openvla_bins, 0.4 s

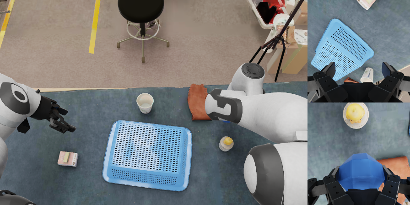R 300 47 1129, 1 44 90, -100 -8 5, 69. L -297 64 973, 51 38 77, -50 -60 62, 85. Camera 1137, -1 -44 -90

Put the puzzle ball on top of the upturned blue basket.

89 136 106 127 120 112 88 128 128 128 128 128 128 255
